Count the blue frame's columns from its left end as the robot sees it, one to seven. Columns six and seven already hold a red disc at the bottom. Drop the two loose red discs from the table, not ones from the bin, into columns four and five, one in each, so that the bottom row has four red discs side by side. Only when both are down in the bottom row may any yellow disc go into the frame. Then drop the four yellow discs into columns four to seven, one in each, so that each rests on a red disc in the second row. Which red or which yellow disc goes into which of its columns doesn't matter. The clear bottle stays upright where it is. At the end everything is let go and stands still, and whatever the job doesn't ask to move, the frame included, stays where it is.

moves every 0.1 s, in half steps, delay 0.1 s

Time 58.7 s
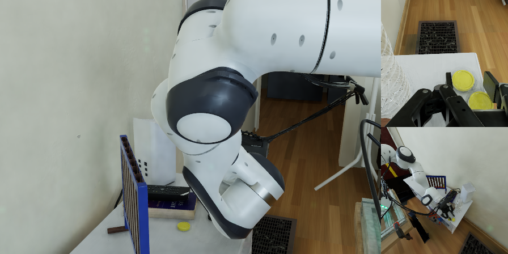C517 R542624506528557577594500466045e506519383

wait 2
R500504509
R503508517
R501508516
R503514517
R504518515
R506522516
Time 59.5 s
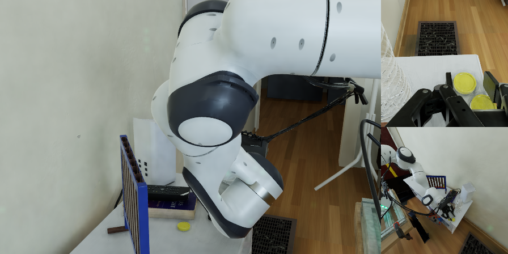C517 R541624508529557577594499466045e507520383

R507522514
R505522513
R504518511
R504516511
R503514508
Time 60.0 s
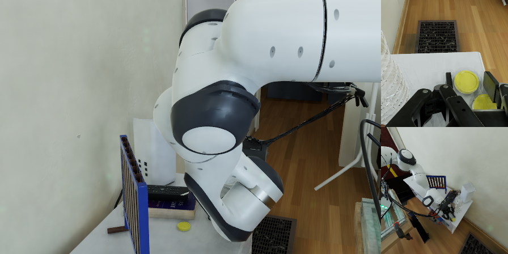C517 R542627509528557577594499466045e507523383

R503512508
R504508506
R504506506
R504504506
R504504506
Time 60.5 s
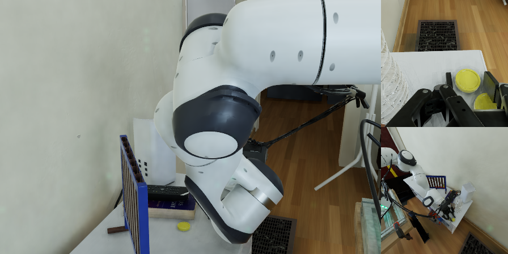C517 R542628509528557577594499466045e508524383

R504504506
R504504506
R503504503
hold
hold
hold
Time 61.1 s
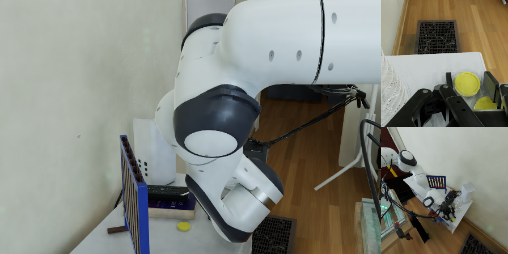C517 R542628510529557577594500465045e508525385

R499502497
R499502497
R499502497
R499502497
R499502497
R499502497
R499502497
R499502497500498500460
R499500497500498500460
R499500497500500500460
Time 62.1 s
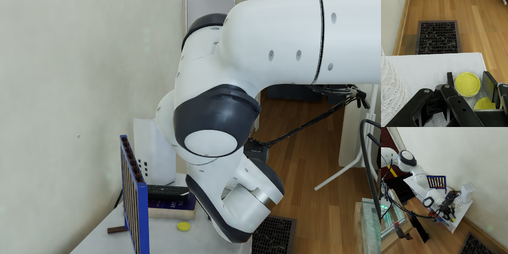C517 R542628510528557578594500466033e508525385

R499502497497500501468
R497502497497500501470
R497502497497500501470
R494486484495504506470
R490470473492508514490
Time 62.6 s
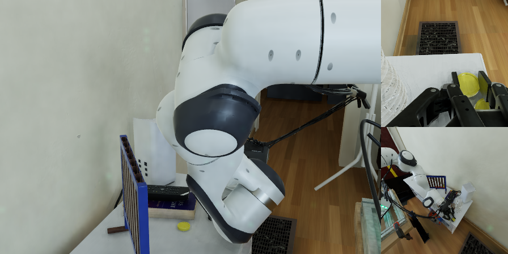C517 R542628510528557578594500466031e508521387

R481442454484512526490
R475414440478516534490
R468386430472522542490
R465370422468524545490
R460366414465524548490
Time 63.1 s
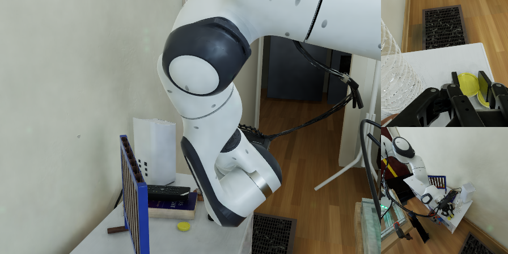C517 R536619503521568570590514459031e511498394

R458372404463522547490
R457382397458520544490
R457392392457518542490
R455400391455518541490
R453406391453516540490
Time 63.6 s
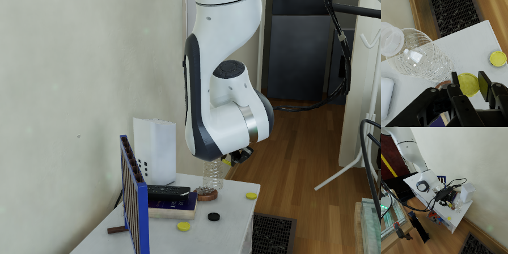C517 R523597493505584554577531445031e528460397

R452412390452516537490
R451414392452516537490
R447420390453516536490e635400461
R445426389453518536490e623420462
R443432388451522535490
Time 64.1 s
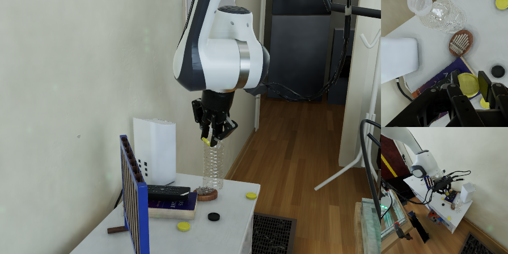C517 R509580481487593534566534433031e548440393

R443438390450522532490
R444452393452522528490
R441466398455520526490
R444478411457520522490
R442486416458520520490
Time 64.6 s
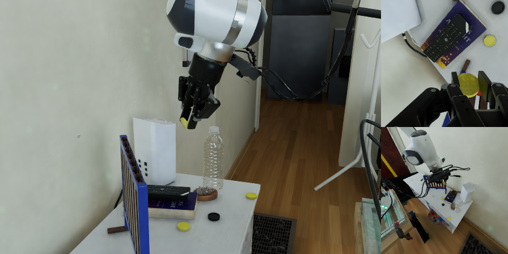C517 R494564466468594513552529420031e563431385

R440492420459520518490
R437494421459520518490
R432500418459520518490
R428506417458520516490
R430510417458520514490
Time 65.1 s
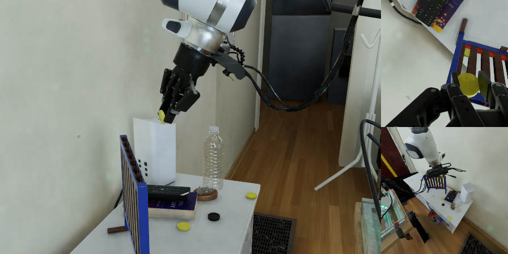C517 R481559456456590500542521412031e564429383

R448516432465518510490
R455528440468516507490
R461538445471514506490
R462546448472514505490
R465548451474512504490
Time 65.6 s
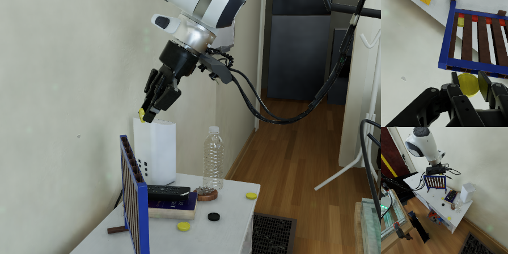C517 R473557448448585493534513407031e563430382

R470548455475510502490
R474546460478508501490
R477544463479508502490
R479542464480508500490
R479542464480506500490
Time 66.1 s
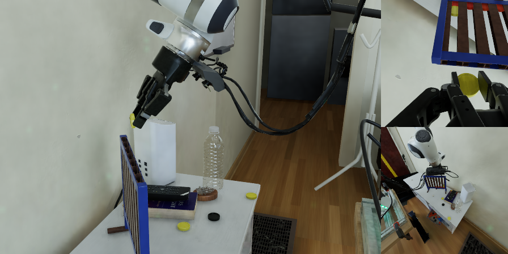C517 R469559445446583490531508405031e561431384

R479542464482506501490
R483540466482506501490
R488540468485504500490
R493538472486502498490
R495536473487502499490
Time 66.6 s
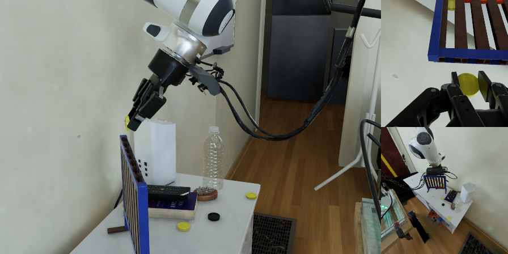C517 R467560444444582488529506404031e559431384

R495536473487502499490
R496536474487502499490
R498532479490500498490
R501524489493500497490
R499510497
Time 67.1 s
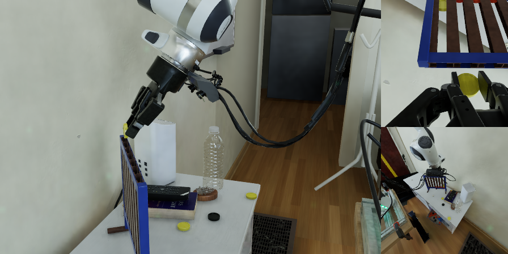C517 R466563441445582485528501404031e558432385

hold
R499494502
R500494500
R501496498
R503496497
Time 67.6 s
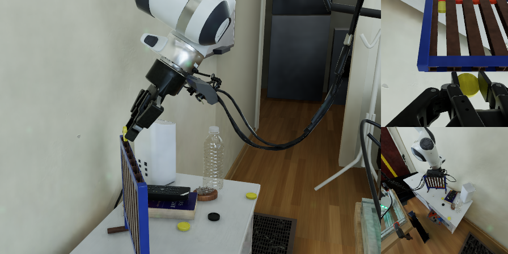C517 R466564441445582484528500404031e557433386

R503496497
R503496497
R503496497
R503496497
R503496497
R504500495
R503504493
R505508494
R505512494
R505514494
R504516495
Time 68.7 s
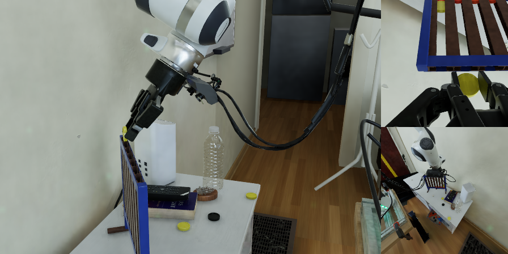C517 R466564441445582484528500404031e557433386

R503516497
R501518498
R501516498
R501516498
R501516498
R501516498
R500514500
R500514500
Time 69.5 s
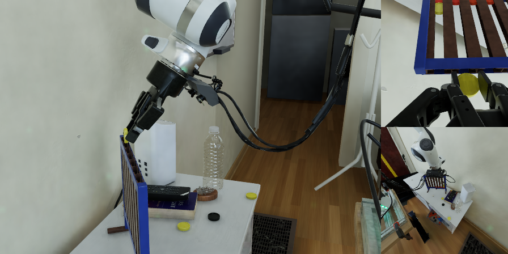C517 R466565440445582483527499404031e556433386

R499510502
R499506502
R498502504
R497498505
R499498506
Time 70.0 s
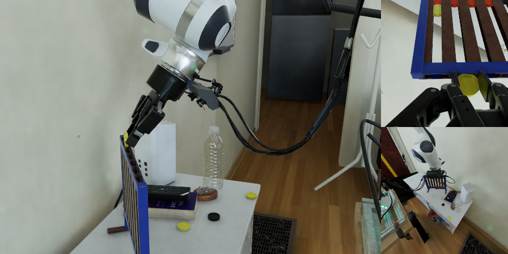C517 R466567440445582483528499404031e556434387

R499498506
R498498504
R498498504
hold
hold
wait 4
